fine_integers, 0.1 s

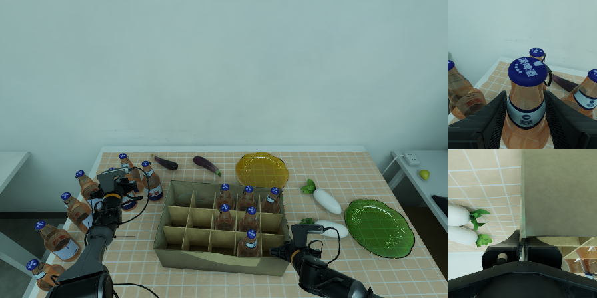R 270 -159 148, 63 -4 -77, 6 100 0, 4. L 481 433 216, 89 28 -35, 30 -95 0, 42. Camera -51 59 905, 70 -1 -71, -1 -100 1
27036,-15923,14755,749,24525,-269,404,48110,43262,21586,-24228,-3709,-16802,4234

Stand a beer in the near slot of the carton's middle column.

27062,-15903,14760,763,24521,-252,0,45210,39516,30033,-24307,-2962,-17366,0
